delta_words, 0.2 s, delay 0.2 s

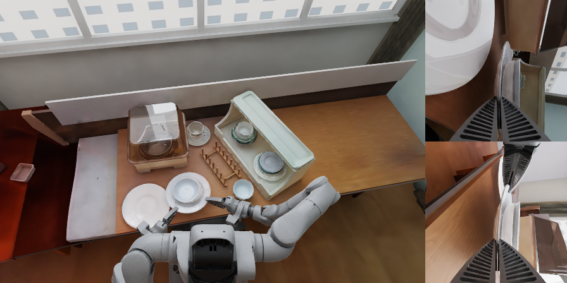R 9 1342 498, -88 32 36, -28 -95 16, 3. L -160 1344 441, 50 28 82, 9 -96 27, 3. Camera 1414, 2 84 55, 100 -3 0

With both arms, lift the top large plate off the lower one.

R right 47 down 26 away 8 tipaway 1 cw 3 close 3 L right 43 down 25 away 22 tipaway 1 cw 3 close 3
